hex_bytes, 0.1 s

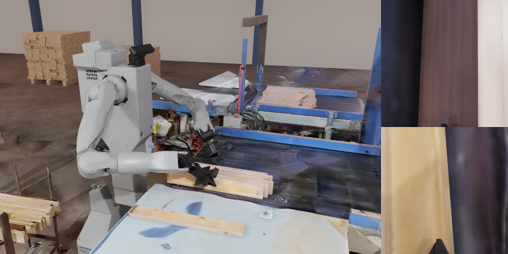R 118 854 1485, 69 71 17, -34 51 -79, 0. L 175 842 1645, 37 70 -61, -27 -55 -79, 0. Head -10 43. Camera 877, 0 34 94, 100 0 0

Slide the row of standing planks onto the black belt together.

7F97ED80C7F67FD7F6FFF80E7EE7F6806805801FFF800800
